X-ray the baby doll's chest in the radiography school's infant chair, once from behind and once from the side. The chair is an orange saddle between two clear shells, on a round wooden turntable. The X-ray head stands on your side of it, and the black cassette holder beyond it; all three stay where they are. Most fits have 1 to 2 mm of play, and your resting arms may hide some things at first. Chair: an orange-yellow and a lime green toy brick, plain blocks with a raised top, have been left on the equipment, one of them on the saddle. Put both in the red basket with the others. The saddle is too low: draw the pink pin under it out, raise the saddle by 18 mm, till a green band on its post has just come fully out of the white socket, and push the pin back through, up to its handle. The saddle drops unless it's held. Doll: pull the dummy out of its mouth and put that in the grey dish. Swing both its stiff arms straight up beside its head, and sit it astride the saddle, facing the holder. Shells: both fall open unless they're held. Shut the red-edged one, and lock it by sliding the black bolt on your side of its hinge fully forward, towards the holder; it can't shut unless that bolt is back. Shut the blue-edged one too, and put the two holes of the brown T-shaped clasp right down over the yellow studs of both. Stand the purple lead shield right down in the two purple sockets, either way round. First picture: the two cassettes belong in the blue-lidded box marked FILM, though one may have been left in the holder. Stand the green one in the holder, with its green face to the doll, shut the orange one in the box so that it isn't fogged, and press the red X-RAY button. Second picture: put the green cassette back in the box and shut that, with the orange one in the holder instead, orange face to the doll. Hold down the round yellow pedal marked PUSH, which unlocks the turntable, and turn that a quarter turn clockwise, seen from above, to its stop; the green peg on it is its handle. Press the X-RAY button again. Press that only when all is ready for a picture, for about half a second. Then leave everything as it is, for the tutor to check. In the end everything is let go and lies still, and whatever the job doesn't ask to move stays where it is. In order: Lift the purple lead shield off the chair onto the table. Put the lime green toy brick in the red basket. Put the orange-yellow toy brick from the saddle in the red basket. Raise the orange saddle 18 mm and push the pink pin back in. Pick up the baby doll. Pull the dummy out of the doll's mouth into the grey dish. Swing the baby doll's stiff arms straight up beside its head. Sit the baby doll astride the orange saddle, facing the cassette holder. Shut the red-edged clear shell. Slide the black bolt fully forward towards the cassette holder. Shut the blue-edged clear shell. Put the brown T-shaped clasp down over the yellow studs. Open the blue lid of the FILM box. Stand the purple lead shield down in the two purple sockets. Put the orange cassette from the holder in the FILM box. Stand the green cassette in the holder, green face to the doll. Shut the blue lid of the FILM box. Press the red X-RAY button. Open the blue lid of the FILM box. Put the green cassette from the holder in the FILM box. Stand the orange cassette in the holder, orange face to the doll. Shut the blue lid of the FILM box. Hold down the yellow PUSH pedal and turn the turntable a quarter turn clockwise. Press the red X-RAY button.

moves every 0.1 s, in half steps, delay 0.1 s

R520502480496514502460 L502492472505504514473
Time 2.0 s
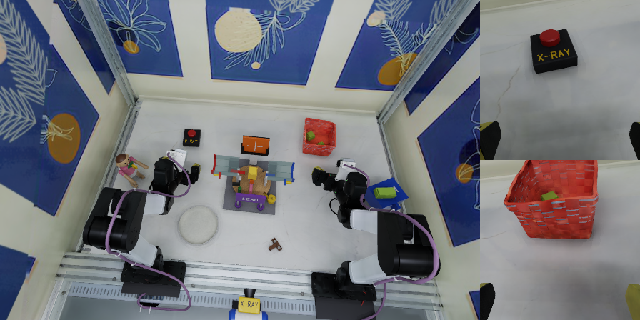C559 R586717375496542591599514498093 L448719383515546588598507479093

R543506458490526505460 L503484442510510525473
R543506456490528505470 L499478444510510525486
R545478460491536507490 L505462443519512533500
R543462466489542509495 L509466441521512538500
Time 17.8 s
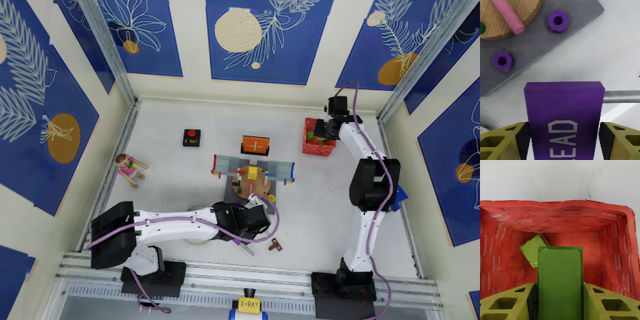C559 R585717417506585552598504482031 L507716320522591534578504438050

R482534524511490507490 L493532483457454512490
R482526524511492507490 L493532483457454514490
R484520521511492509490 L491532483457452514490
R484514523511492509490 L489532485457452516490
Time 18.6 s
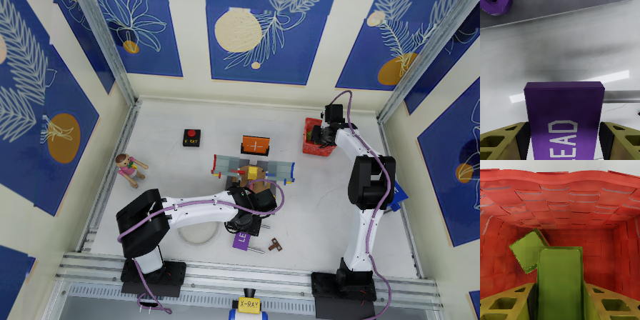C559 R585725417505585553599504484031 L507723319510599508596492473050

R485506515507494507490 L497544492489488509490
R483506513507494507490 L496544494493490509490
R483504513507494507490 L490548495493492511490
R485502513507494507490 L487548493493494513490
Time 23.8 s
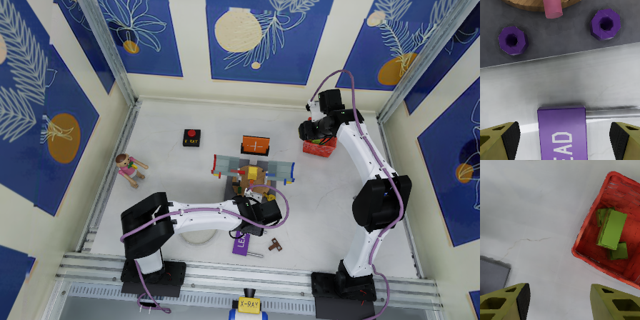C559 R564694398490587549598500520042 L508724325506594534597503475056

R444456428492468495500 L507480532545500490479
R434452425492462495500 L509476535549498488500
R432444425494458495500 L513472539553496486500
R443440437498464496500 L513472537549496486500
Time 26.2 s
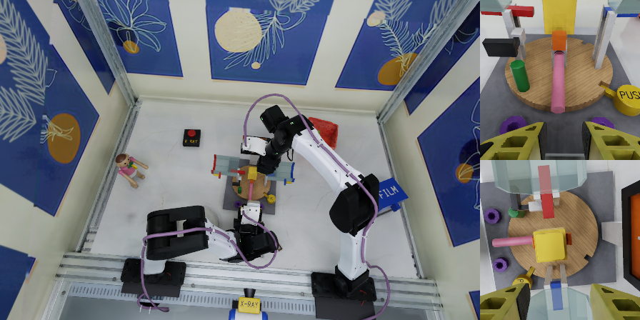C559 R520700367470595509519496598042 L512723340510533594599498490026

R475520490494484502500 L492498501506498502500
R473516490494484504500 L496498500
R477510490494488504500
R479504492494490504500
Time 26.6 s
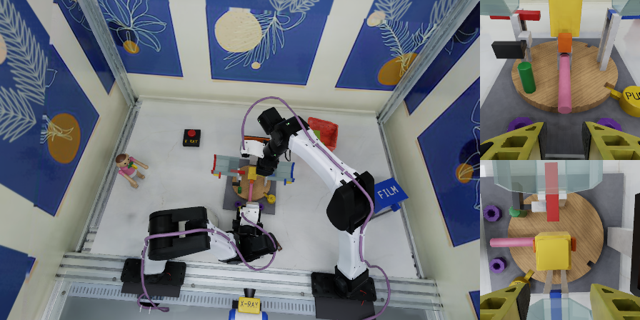C559 R519703366470595506513498599042 L511723340509530595600499491026

R481498492496494504500
R481496492496494504500
R483496491496496504500
R483496491496496504500
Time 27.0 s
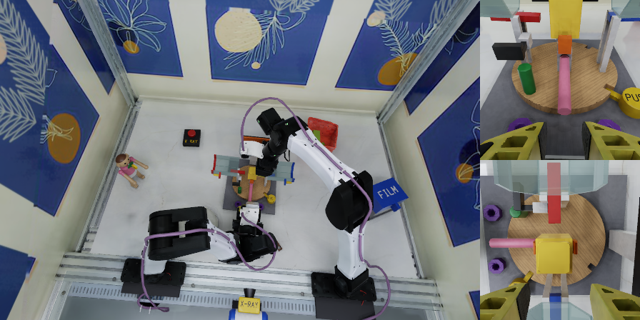C559 R518704366470595506511498599042 L511723340509530595600499491026

R487498491496496502500
R493500493
R500502494
R502502496
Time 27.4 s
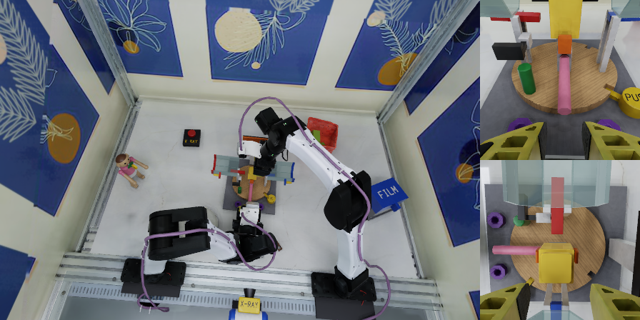C559 R516703366468594505510498600042 L511723340509530595600499491026

R504502496
R504500496
R504500496
R504500496
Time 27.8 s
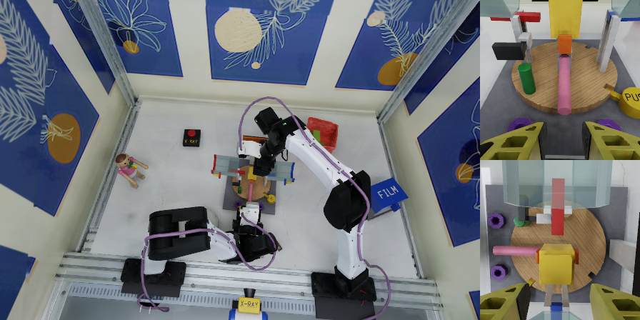C559 R516703366467594505509498600042 L511723340509530595600499491026

R504502498
hold
hold
hold
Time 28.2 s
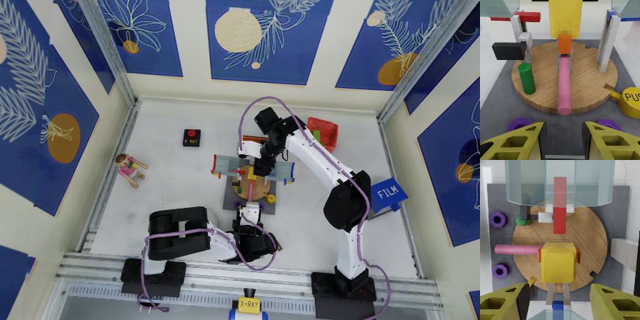C559 R516703366468595504509499600042 L511723340509530595600499491026

R500510498
R500520498
R498528498500502500500
R498534496
R494530502
R491524507
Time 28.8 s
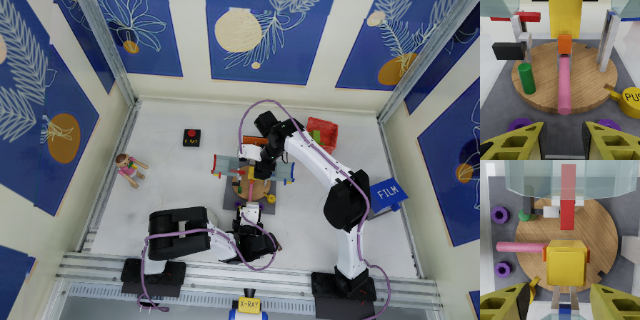C559 R517707364470595501509502600042 L511723340509530595600499491026

R489518509506504503500
R488520505
R492524501
R494528497
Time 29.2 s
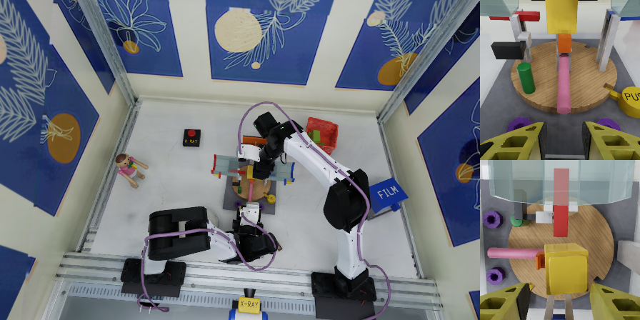C559 R516709366468595504509499600042 L511723340509530595600499491026

R495530492
R497530488
R497524490
R498514498
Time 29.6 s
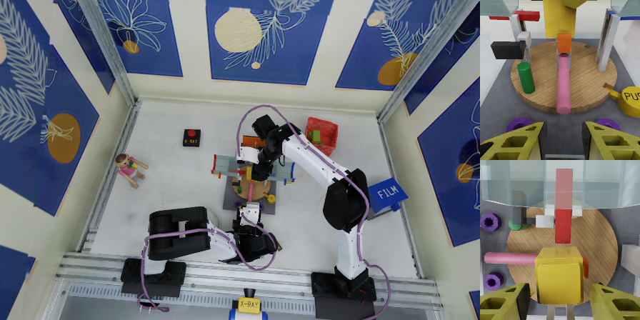C559 R515711365468595503509499600042 L511723340509530595600499491026

R500514502
R500514502
R500512502
R500512502
R500510504
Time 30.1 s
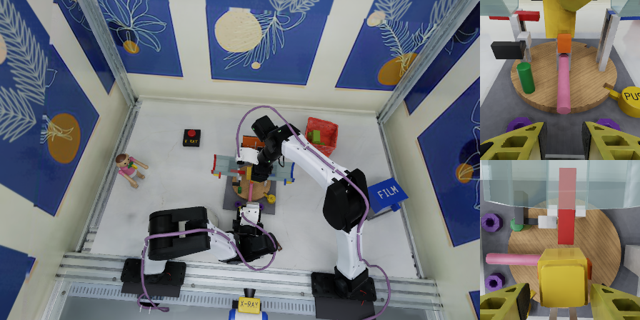C559 R515712365468595503509500600042 L511723340509530595600499491026

R498506504
R498502504
hold
hold
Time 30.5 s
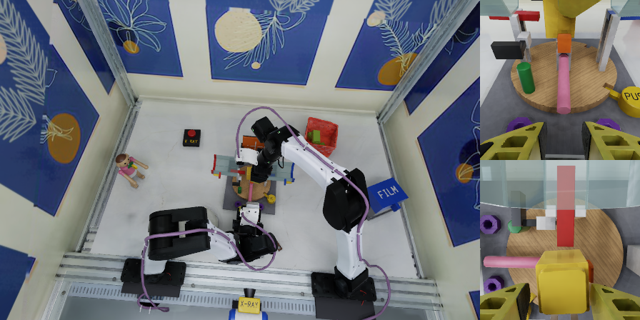C559 R514713365468595503511500599042 L511723340509530595600499491026

hold
R504500502
hold
hold
hold
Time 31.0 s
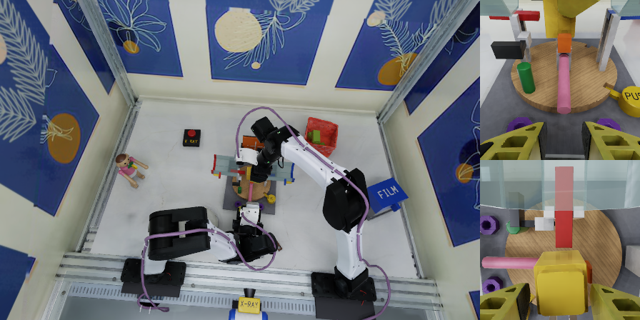C559 R514713365468595504511500599042 L511723340509530595600499491026

hold
R502498500500498500478
R502498500500498500478
R502498500500498500488
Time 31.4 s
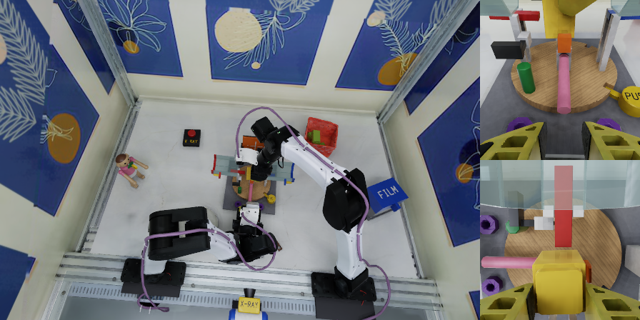C559 R514713365468595504511500599031 L511723340509530595600499491026

R502498500500500500490
R502498500500500500490
R502498500500500500490
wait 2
R517454485496500496490
R534410471492500495490
R547368480500502496490
R553342490510504499490
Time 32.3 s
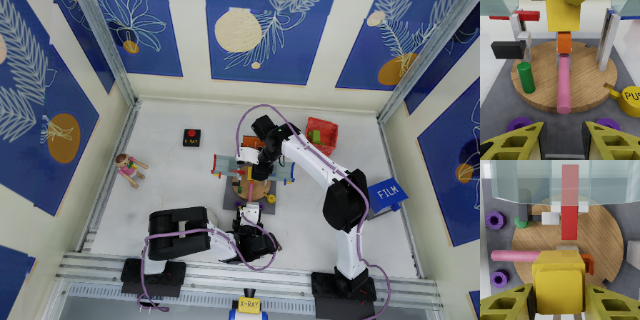C559 R515708364470595502510501599031 L511723340509530595600499491026

R577346512516506499490
R595352530522508498490
R601386536520508496490
R601422528515506493490
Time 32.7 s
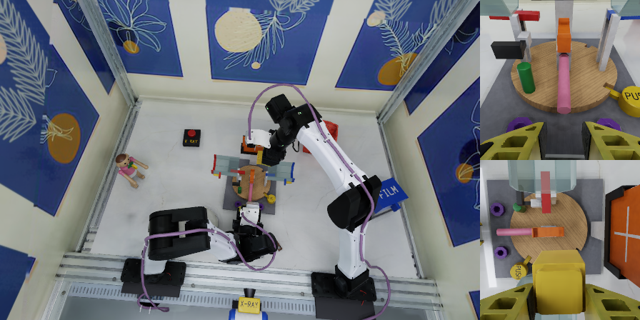C559 R522690368469594510513494599031 L511723340509530595600499491026

R594448520513504491490
R565458511511500493490
R564456521516502495490
R569450528520502496490
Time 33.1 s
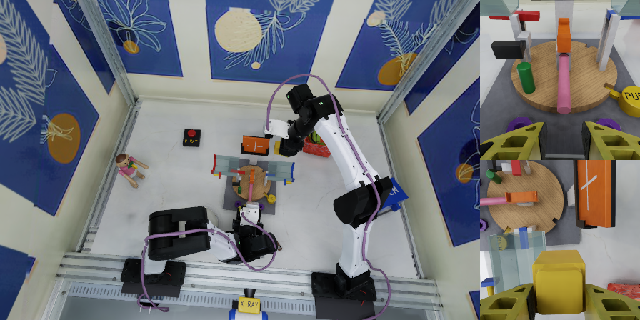C559 R537684375473595516517488598031 L511723340509530595600499491026

R580448540522504496490
R567452533520504496490
R565456535520504494490
R563468537517502493490
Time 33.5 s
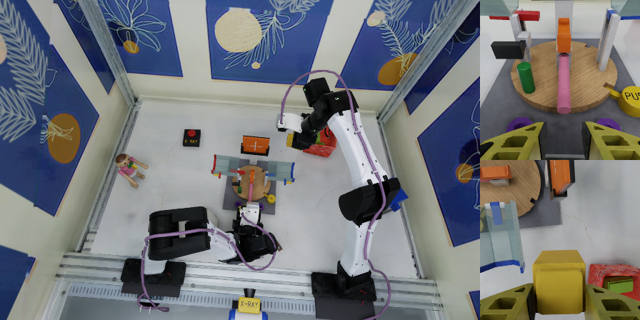C559 R548681381476594523520481596031 L511723340509530595600499491026

R572474546519504492490
R561482539515504493490
R564494545511504491490
R561496555515504491490
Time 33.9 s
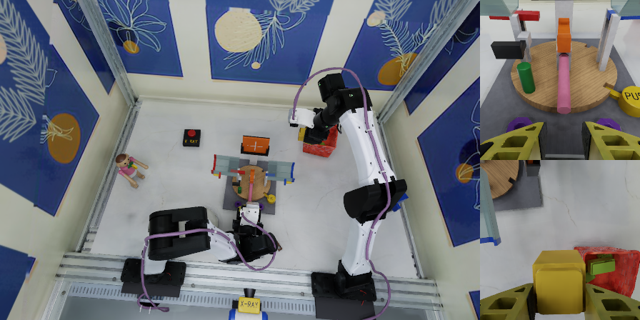C559 R558679385480594529521475595031 L511723340509530595600499491026

R570500566515504491490
R561502553513506491490
R561504561515506491490
R559506563517504491490
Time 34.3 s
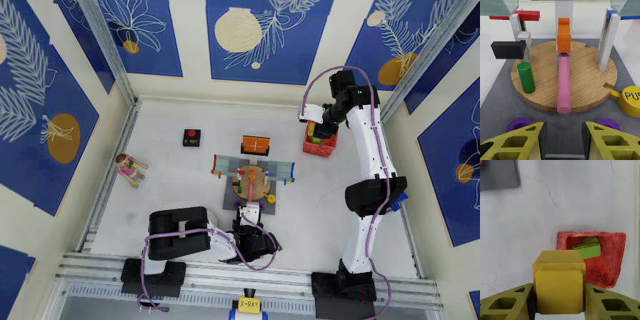C559 R567680391484593533522471593031 L511723340509530595600499491026

R564508575519504490490
R558504569517504493490
R558506571519506490490
R554510574519504490490
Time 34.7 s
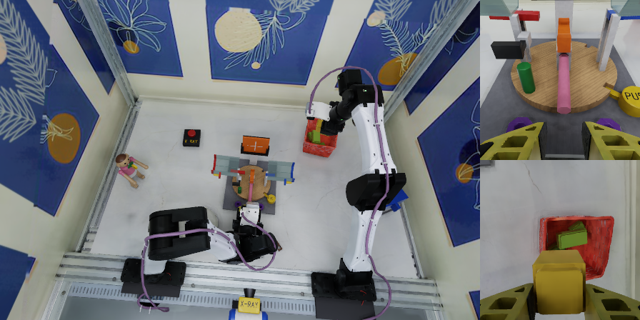C559 R576684399489593536523467591031 L511723340509530595600499491026

R559516579519506490490
R552512574517506491490
R552524570517506491490
R547534564515504491490
